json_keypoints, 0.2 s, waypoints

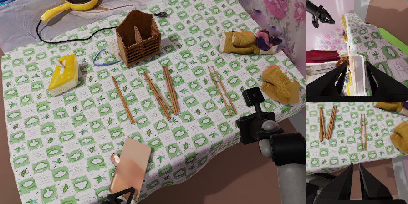R 417 -343 111, 56 15 -81, 26 -97 0, 17. L 234 -6 13, 71 -65 -26, -19 17 -97, 49. Camera 116 -73 809, 47 -1 -88, -2 -100 0
{"right": {"points": [349.7, -360.8, 208.6, 412.5, -325.0, 111.1, 422.0, -360.3, 111.1]}, "left": {"points": [148.9, 72.4, 43.4, 227.5, -0.3, -20.8, 240.8, -12.1, 45.8]}}

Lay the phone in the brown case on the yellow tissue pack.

{"right": {"points": [349.7, -360.6, 208.6, 412.2, -324.3, 111.0, 422.1, -360.7, 111.1]}, "left": {"points": [146.9, 71.0, 46.1, 227.9, -3.6, -5.9, 236.2, -10.9, 34.0]}}
